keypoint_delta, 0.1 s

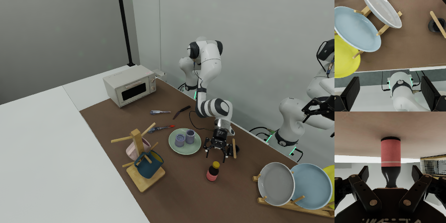R 251 711 421, -32 40 -86, 94 -1 -35, 82. L 581 436 393, 0 100 0, -59 0 80, 87. Camera 787, 0 66 75, 100 0 0

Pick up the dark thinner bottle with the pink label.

R500501499497502500507503499 L500500500
